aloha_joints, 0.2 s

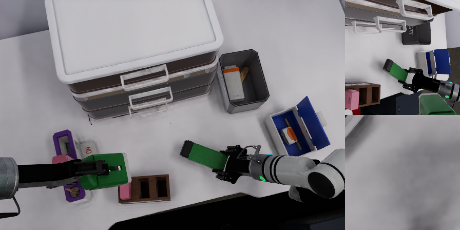R joints -3 109 -117 -93 39 53 -216, 270 -123 58, 29 41 -86, -82 57 0, 44. L joints -24 -59 96 101 -118 -79 -28, 261 138 364, -1 -71 -71, -1 -71 71, 33. Camera 159 27 978, 27 -6 -96, -21 -98 0
[-0.428, -1.038, 1.678, 1.768, -2.065, -1.379, -0.490, 0.53, -0.051, 1.897, -2.049, -1.617, 0.681, 0.926, -3.771, 0.71]

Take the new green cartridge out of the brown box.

[-0.428, -1.038, 1.678, 1.768, -2.065, -1.379, -0.490, 0.00, -0.052, 1.901, -2.056, -1.587, 0.686, 0.899, -3.790, 0.00]
